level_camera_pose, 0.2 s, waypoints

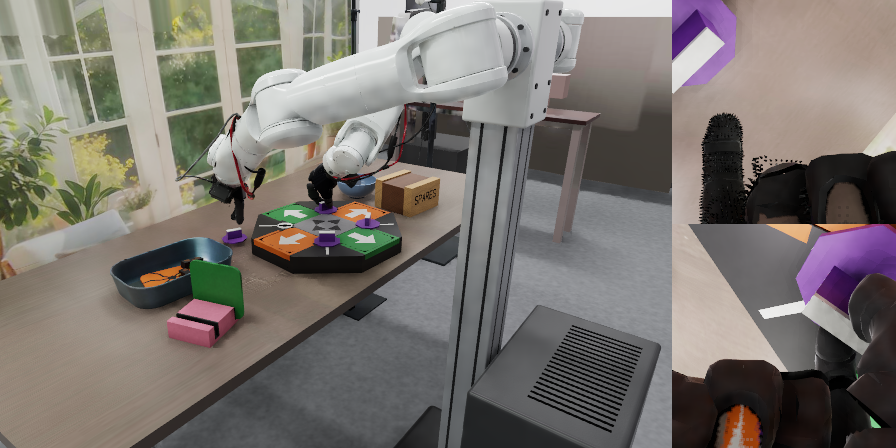R -34 487 1329, 0 100 -3, 49 -3 -87, 9, tips 1 -144 190, 7 -146 179, 0 -131 118, 8 -123 102, 20 -127 101. L -261 483 1214, 6 99 -12, -44 13 89, 34, tips -34 138 191, -17 173 186, -19 132 96, -3 134 89, 8 132 78. Camera 550, 0 38 92, 100 0 0
R492622582500600497549497413009t500500500i500500500m500500500r500500500l500500500 L435621553506599488456513589034t500500500i500500500m500500500r500500500l500500500

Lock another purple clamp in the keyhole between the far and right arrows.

R491622583500600499516499401000 L434621553506599488456513589036t501500500
